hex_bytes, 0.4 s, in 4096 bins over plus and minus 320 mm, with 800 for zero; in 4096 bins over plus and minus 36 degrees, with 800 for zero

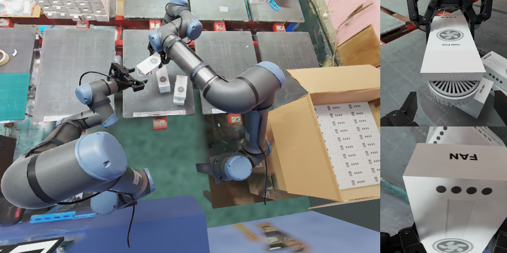R -105 789 547, -39 82 -43, 74 -1 -68, 68. L -175 791 467, 59 51 63, 74 0 -68, 88. Camera 986, 11 97 24, 99 -11 0

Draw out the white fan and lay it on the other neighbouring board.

800800800800800800AE88217FB833800800800001
